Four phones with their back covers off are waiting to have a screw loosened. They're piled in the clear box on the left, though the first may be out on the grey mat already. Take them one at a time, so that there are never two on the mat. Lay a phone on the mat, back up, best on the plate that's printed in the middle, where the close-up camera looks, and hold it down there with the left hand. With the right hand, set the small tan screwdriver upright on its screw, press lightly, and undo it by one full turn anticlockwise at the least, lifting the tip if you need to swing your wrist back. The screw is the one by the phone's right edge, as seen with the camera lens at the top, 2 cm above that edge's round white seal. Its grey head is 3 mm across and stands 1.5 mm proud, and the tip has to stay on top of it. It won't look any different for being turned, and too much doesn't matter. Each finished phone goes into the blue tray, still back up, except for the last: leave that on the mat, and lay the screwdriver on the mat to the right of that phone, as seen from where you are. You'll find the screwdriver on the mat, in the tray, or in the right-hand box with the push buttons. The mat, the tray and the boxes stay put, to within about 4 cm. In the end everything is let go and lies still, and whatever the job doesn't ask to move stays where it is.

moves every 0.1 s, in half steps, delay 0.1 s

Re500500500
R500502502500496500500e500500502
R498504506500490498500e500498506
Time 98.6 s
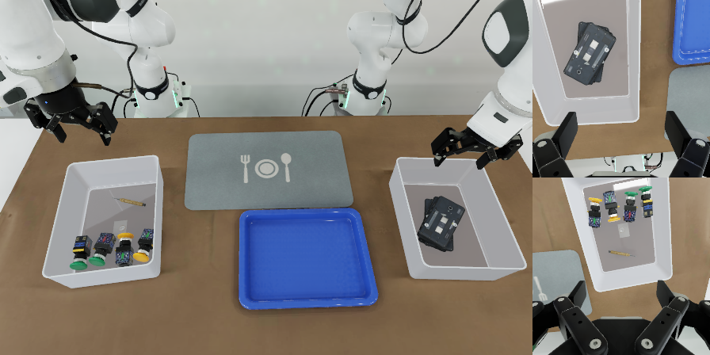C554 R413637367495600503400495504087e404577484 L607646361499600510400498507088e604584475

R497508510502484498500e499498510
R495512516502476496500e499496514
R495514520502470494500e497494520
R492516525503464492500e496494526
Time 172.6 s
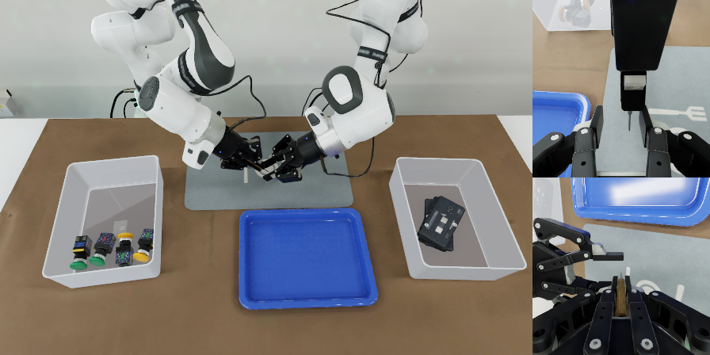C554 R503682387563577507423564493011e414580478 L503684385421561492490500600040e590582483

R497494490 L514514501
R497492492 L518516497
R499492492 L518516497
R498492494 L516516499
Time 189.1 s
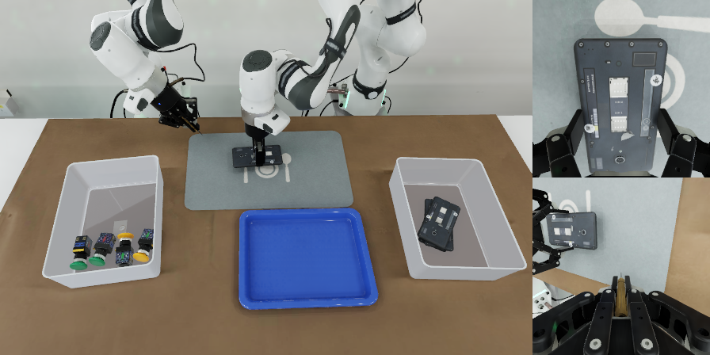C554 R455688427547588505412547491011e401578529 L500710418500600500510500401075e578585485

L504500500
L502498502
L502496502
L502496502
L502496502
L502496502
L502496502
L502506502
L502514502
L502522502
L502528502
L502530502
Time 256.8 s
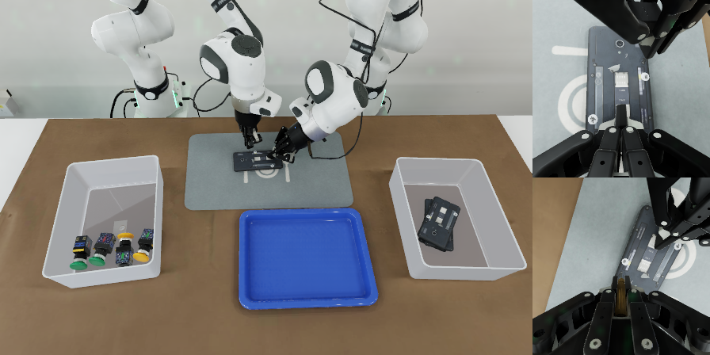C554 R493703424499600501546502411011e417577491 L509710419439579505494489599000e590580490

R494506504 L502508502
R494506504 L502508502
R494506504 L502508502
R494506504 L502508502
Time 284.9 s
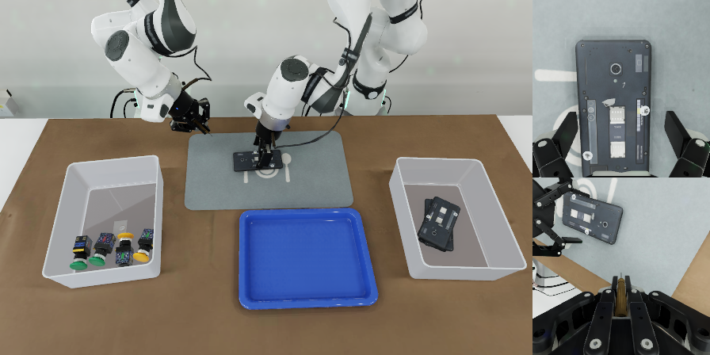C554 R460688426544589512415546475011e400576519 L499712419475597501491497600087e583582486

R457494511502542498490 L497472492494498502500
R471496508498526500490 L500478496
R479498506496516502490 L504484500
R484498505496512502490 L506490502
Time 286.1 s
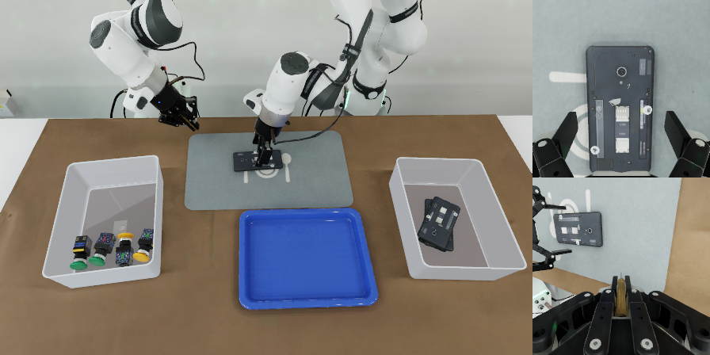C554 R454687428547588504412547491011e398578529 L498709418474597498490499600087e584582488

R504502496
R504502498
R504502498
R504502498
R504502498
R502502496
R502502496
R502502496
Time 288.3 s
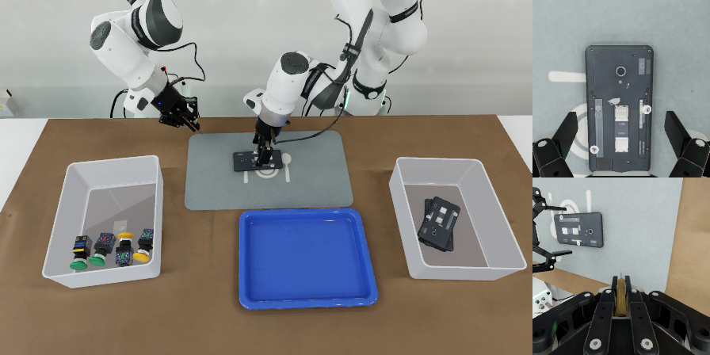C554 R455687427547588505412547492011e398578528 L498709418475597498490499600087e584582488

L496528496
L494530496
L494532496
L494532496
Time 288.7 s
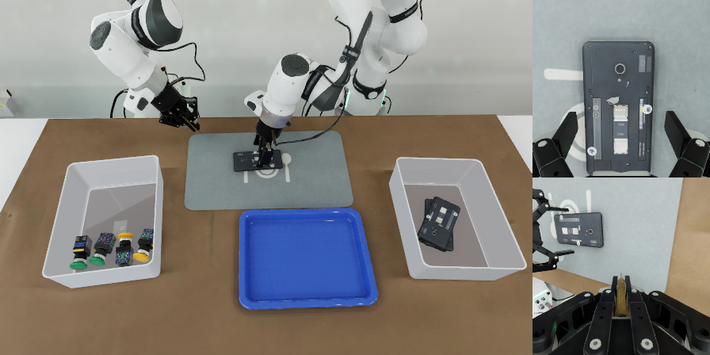C554 R455687427547588505412547492011e398578528 L499711418475597498490500599087e583582487

L494524496
L492518495
L492512495
L492510495
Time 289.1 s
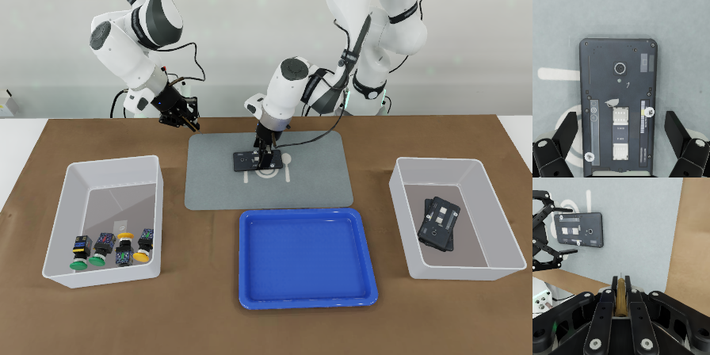C554 R455687427547588505412547492011e398578528 L499713418475597498490499599087e583583486

L492508495
L492508493
L494508496
L494506496
L494504496
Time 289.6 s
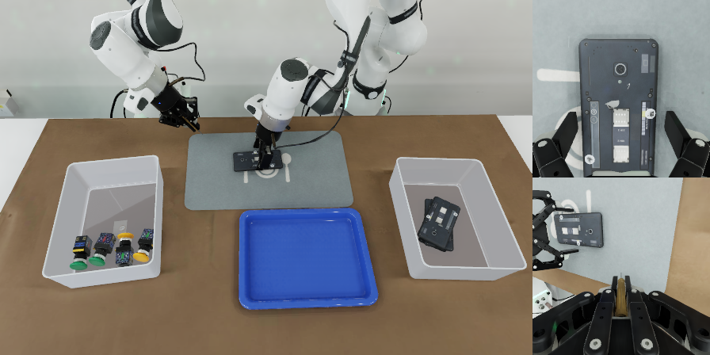C554 R455687427547588505412547492011e398578528 L499714418475597498490500600087e582583486

L494500496
L494498496
L494496498
L496498500
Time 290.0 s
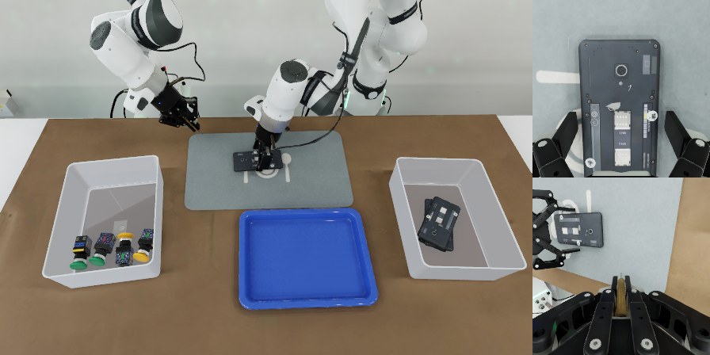C554 R455687427547588505412547491011e398578528 L498715418475597498491500600087e582583485

hold
hold
hold
hold
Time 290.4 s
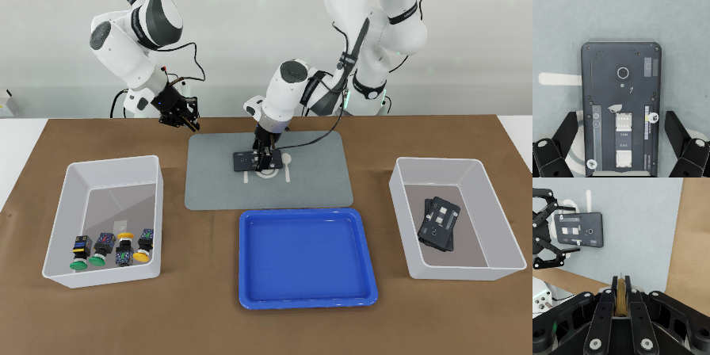C554 R455687427547588505412547491011e398578528 L498715418474597498490500600087e582583485

L500500502500500500460
L500500502500500500460
L500500502500500500460
L500500502500500500460
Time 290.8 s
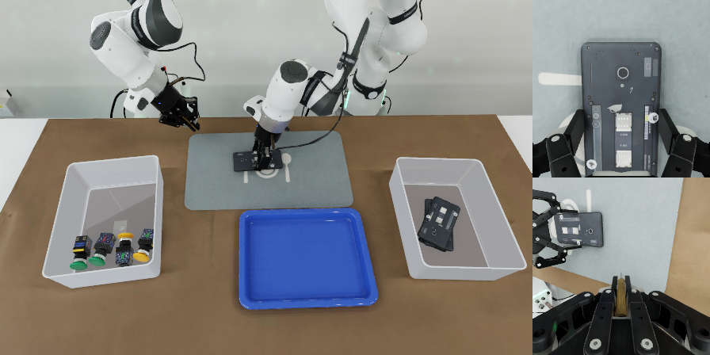C554 R455687427547588505412547491011e398578528 L498715418474597498490500600075e582583485

L500500502500500500460
L500500502500500500460
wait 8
L500474502
L500446502
L503400482500488500490
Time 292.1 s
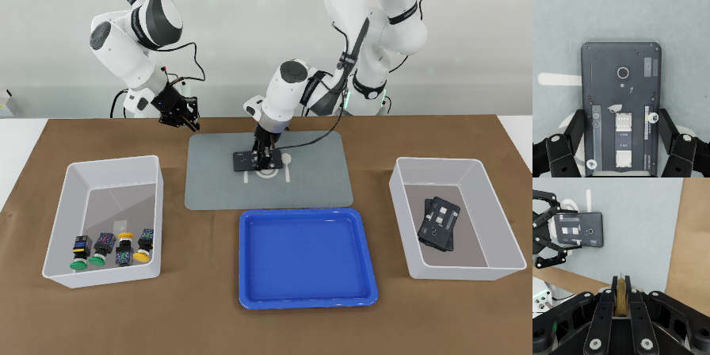C554 R455687427547588505412547491011e398578528 L497714418474597498491499600075e582583486

L509358459500478500490
L521372409498450498490
L534406366498430496490
L542452337496416494490
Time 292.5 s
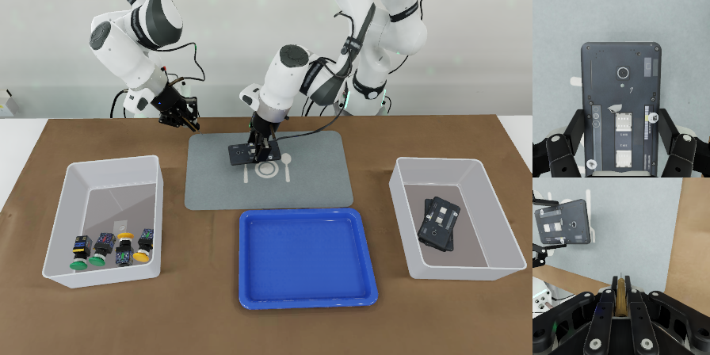C554 R455687427547588505412547491011e398578528 L496697410473596494473498596075e585581488

L541486321498410494490
L536504314500408494490
L528510310500408496490
L524508307500408494490
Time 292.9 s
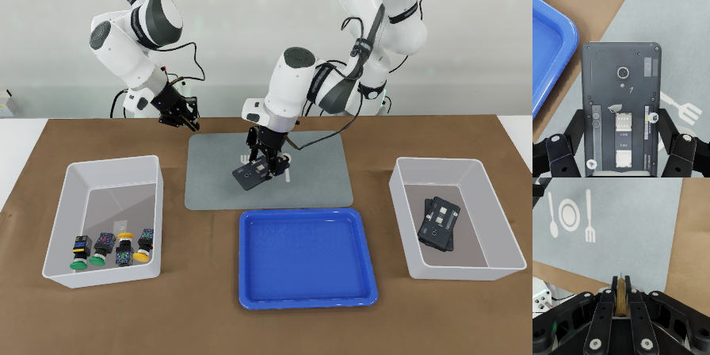C554 R455687427547588505412547491011e398578529 L502695387479596484433497574075e583585482

L522504307498408494490
L520500309496408494490
L520498307497408492490
L522508313497410492490
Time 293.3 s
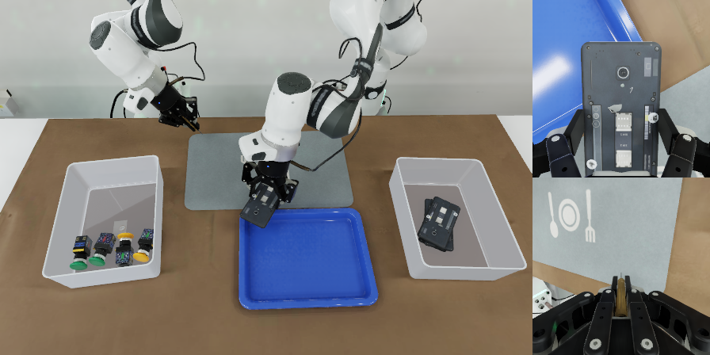C554 R455687427547588505412547491011e398578529 L505696365486597479409496542075e576592471

L524516315495414492490
L521550355493436489490
L516580395493458489490
L513580437493476489490
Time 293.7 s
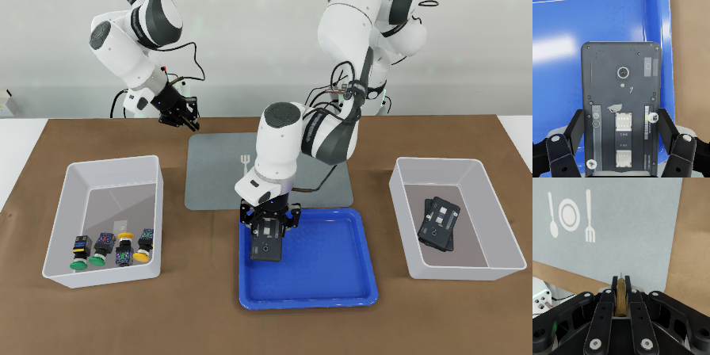C554 R455687427547588505412547491011e398578529 L507702343496597477400496503075e568607459

L513564461495486492490
L514528469492492493490
L516498471492494493490
L518482473492494495490
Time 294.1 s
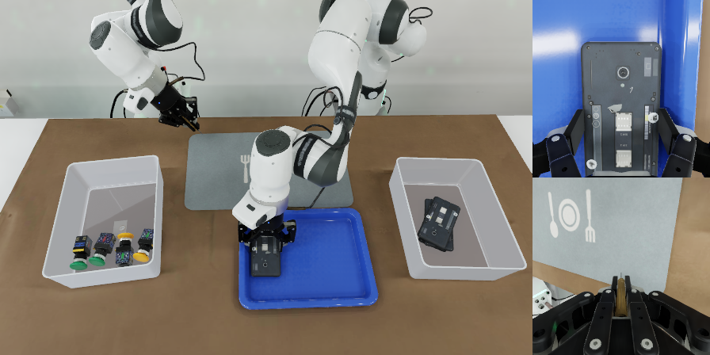C554 R455687427547588505412547491011e398578529 L506713341498598478400498499075e564614455

L520480475492494495490
L522484478492494493490
L524488480492494493490
L521490484494496494490
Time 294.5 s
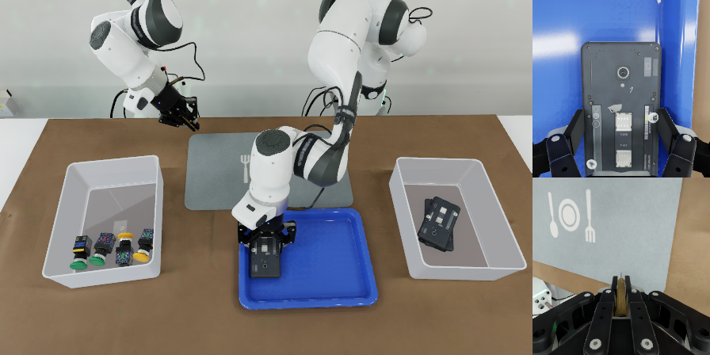C554 R455687427547588505412547491011e398578529 L506711339498597476400498498075e564615455

L513492489494498496490
L506496496
hold
hold
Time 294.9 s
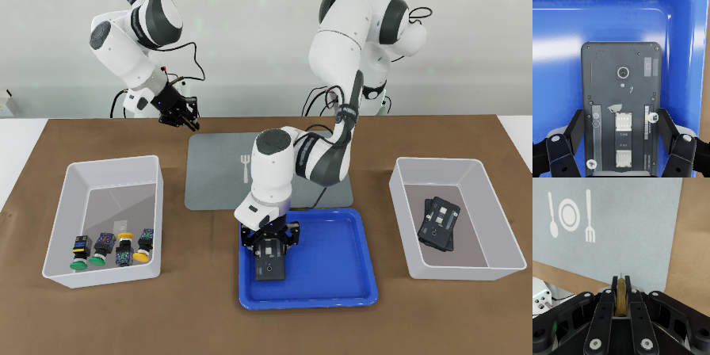C554 R455687427547588505412547491011e398578529 L508710338501597474400500497075e564615455

hold
hold
L504510502
L504520502
L502526502
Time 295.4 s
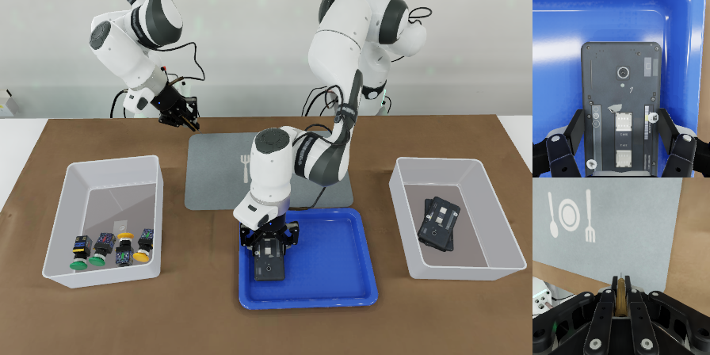C554 R455687427547588505412547491011e398578529 L508710338501597474400500497075e564615455

L502530502
L500528502
L500524500
L500516500
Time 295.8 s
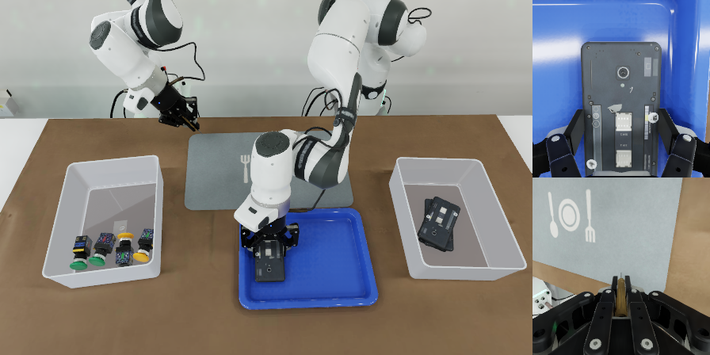C554 R455687427547588505412547491011e398578529 L508713338501597474400500497075e564615455

L500510500
L500508500502498500514
L500506500502498500506
L500506500502500500506
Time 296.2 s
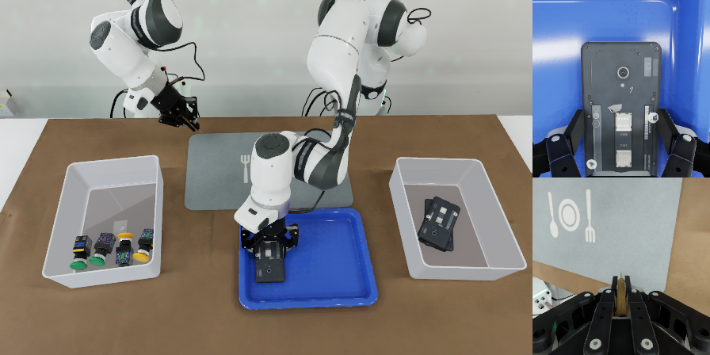C554 R455687427547588505412547491011e398578529 L508714338501597474400500497077e564616454

L500506500
L500506500
L500504500
hold
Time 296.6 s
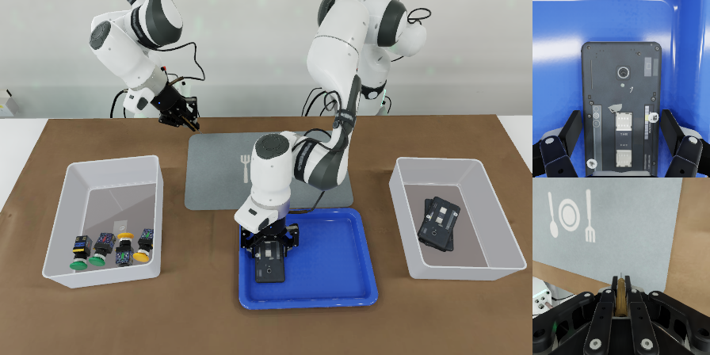C554 R455687427547588505412547491011e398578529 L508714338501597474400500497081e564616454

hold
hold
hold
hold
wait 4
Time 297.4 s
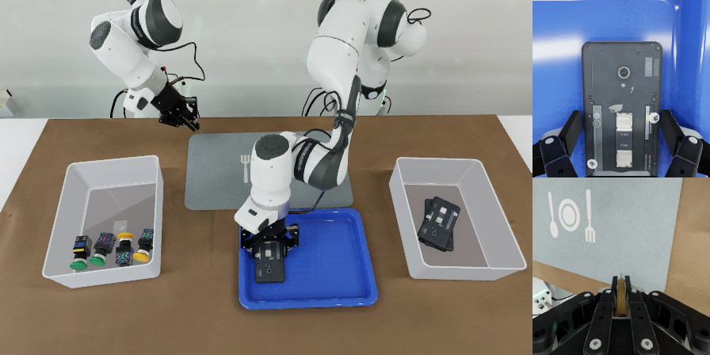C554 R455687427547588505412547491011e398578529 L508714338501597474400501497081e564616454

hold
hold
hold
hold
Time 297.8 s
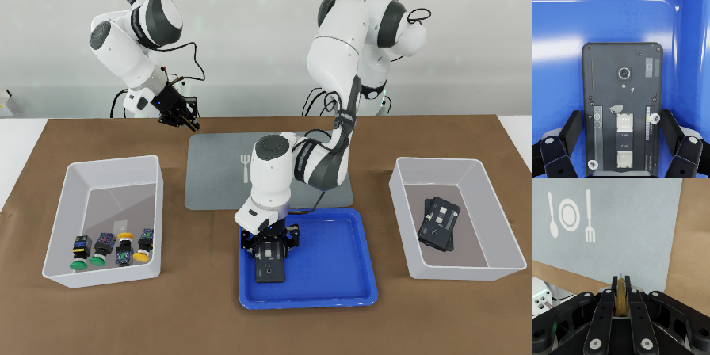C554 R455687427547588505412547491011e398578529 L508714338501597475400500497081e564616454

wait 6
L498474502
L498448502
L510394505500500500507
L521348508500498500507
L575344520500498500506
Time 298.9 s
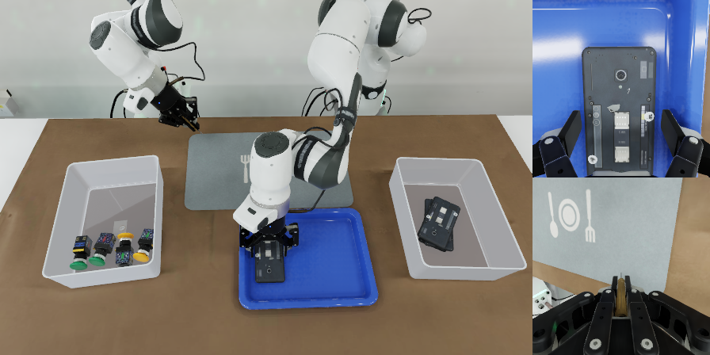C554 R455687427547588505412547491011e398578529 L508707337501597475400500497088e565613455

L624358531
L667392545
L690420558
L693432569
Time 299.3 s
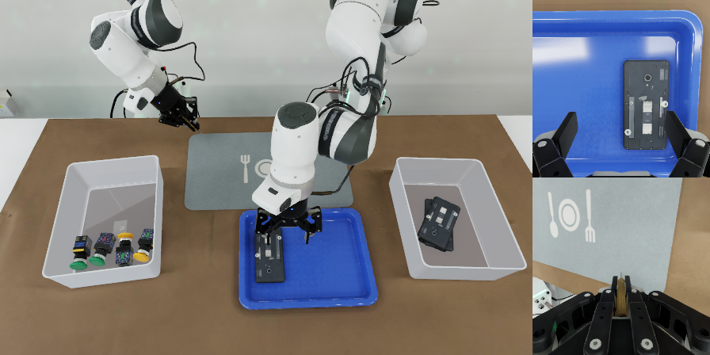C554 R455687427547588505412547491011e398578529 L526689337502597474400501497087e573602461

L689434574
L683434576
L679434577500502504500
L677444575502510502500
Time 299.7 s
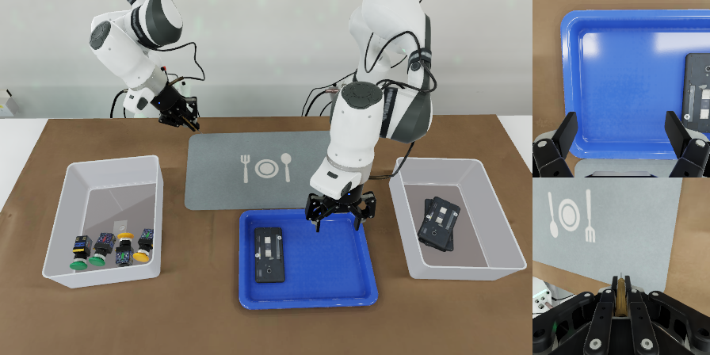C554 R455687427547588505412547491011e398578529 L553680342503597476400502497087e585590469

L677454575504518502500
L679472573510530501500
L679488573516538499500
L679498573520546497500
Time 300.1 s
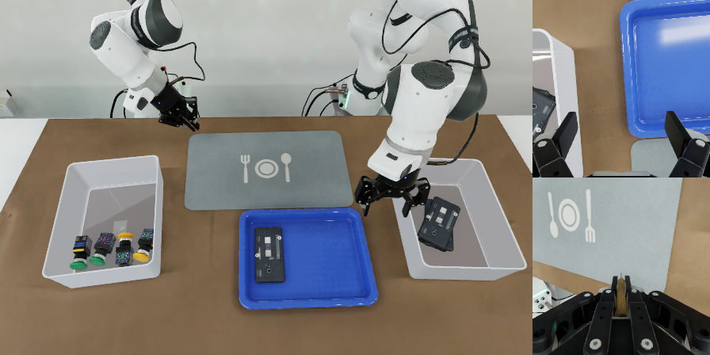C554 R455687427547588505412547491011e398578529 L581675348501598480401503510087e595584477

L675504571522550498500
L672506567522554498500
L670506565522556496500
L650524557518550497500
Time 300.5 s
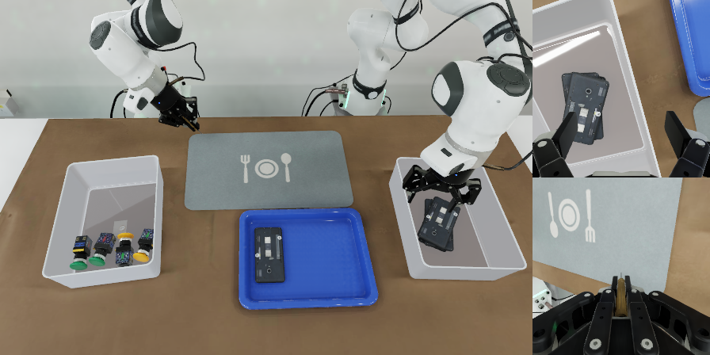C554 R455687427547588505412547491011e398578529 L609677356499600492407502538087e601583478

L631542546516542497500
L586576530512528497500
L549606520508518499500
L517624511504508498500
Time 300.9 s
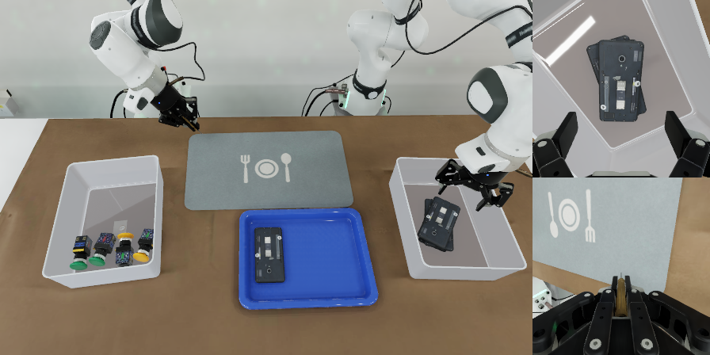C554 R455687427547588505412547491011e398578529 L625683361499600499415500553087e604584475

L504630506
L501604508
L501576510
L501536510
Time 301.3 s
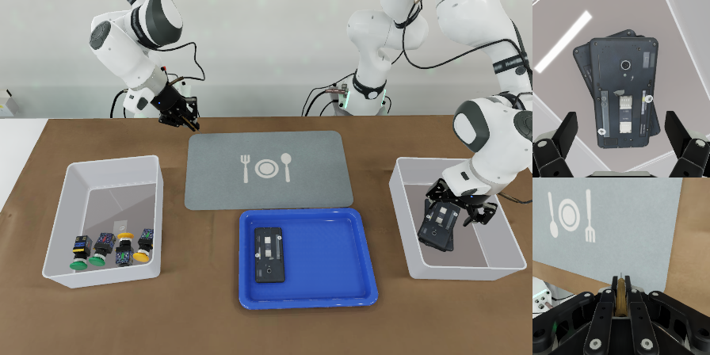C554 R455687427547588505412547491011e398578529 L626704361500600502417499556087e603588468

L501510510
L501494510
L501490510
L501490510
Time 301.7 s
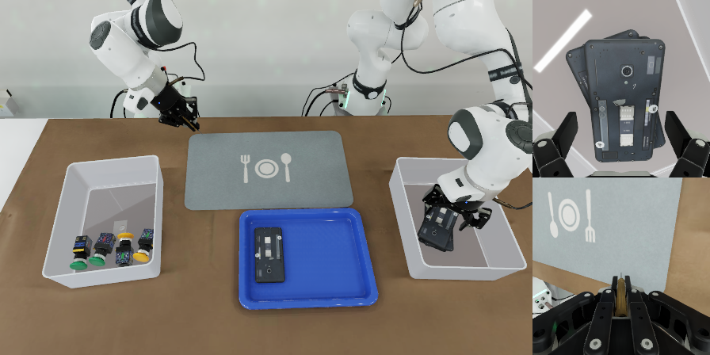C554 R455687427547588505412547491011e398578529 L626706361501600502417499556087e603590466

L501490510
L501490512
L499492514
L497492512
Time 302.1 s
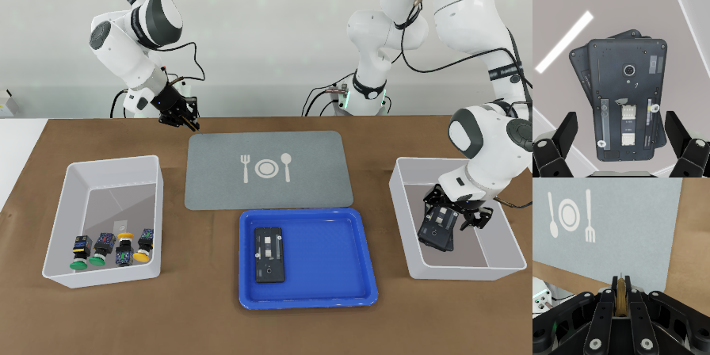C554 R455687427547588505412547491011e398578529 L627706361501600501417500556087e603589466

L497496510
L498498504
hold
L500504496
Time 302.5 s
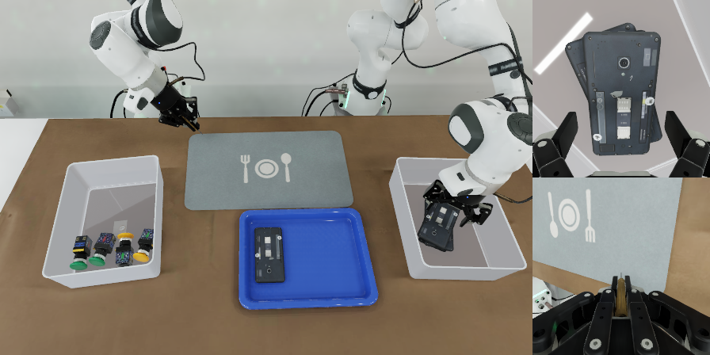C554 R455687427547588505412547491011e398578529 L626704362500600500417500555087e603588468

L500504496
L502504496
L502504496
L502504496
L502504496
L502504496
L502504496
L502508496
L502512496
L502518496
L500520496
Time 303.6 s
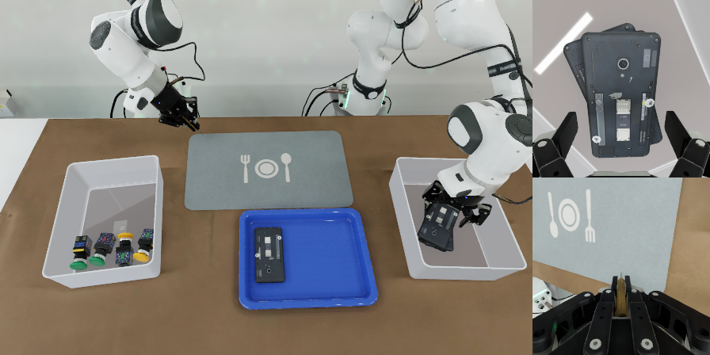C554 R455687427547588505412547491011e398578529 L626706362500600500417500555087e603588468

L500522498
L498524498
L498522498
L498520500
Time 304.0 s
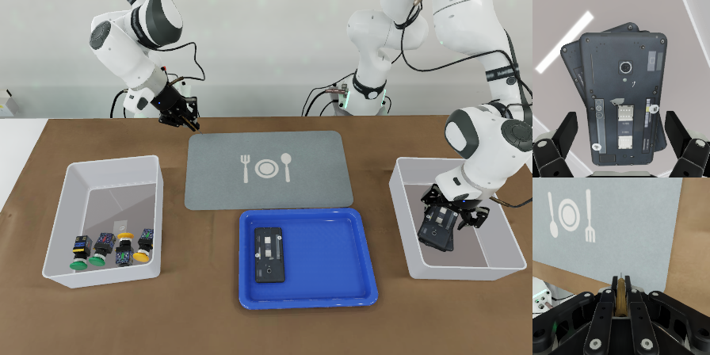C554 R455687427547588505412547491011e398578529 L627709362501600500417501556087e603589466

L498514500
L498508502
hold
hold
